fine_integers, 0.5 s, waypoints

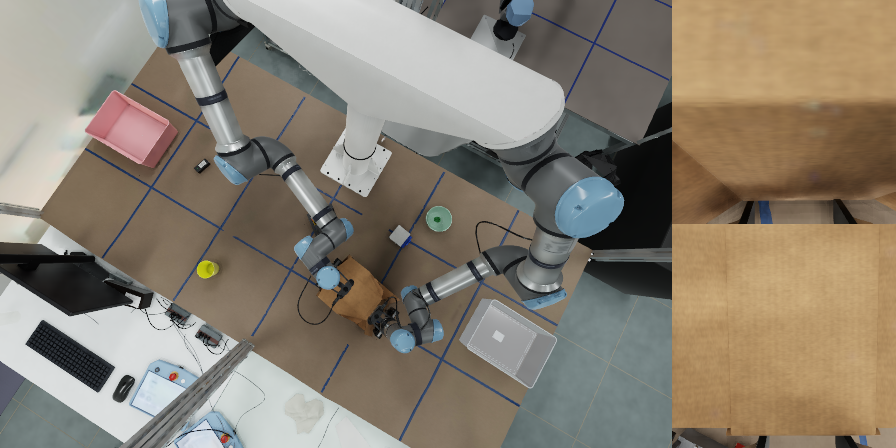R 511 155 112, 0 -2 -100, 98 -17 0, 59. L 575 470 11, -2 -11 -99, -99 17 0, 70. Camera 445 151 1362, -10 -6 -99, -50 87 0
51061,15506,11249,23941,20094,-231,5928,57529,46961,1143,19721,-23325,1115,7005

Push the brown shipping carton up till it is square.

51716,20679,12325,23628,19905,-854,5978,57547,47157,1843,17582,-20719,4591,7006
